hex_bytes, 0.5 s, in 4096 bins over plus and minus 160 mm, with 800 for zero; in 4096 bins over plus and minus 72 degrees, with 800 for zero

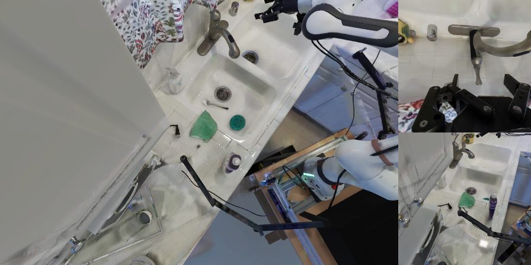R 259 697 670, -69 62 38, -49 -1 -87, 88. Camera 977, 1 98 19, 100 -1 0

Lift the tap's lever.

8098067FF7FD802805000
